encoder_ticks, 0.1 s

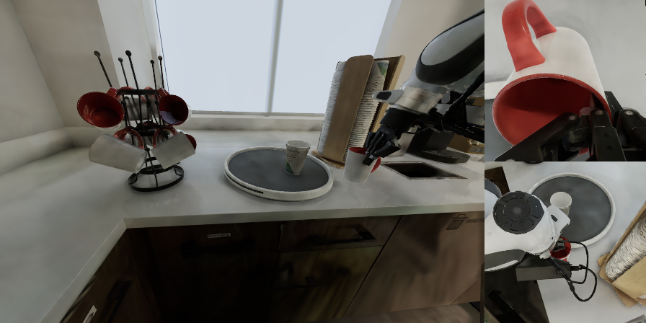R joints -11 -19 -9 -153 15 143 -74, 424 -117 128, 21 15 -97, -67 74 -4, 7. Camera 271 494 326, 74 -53 -41, -57 -82 3
1924,1835,1947,311,2218,3675,1205,7

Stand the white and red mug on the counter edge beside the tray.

1961,1861,1928,272,2274,3747,1139,0
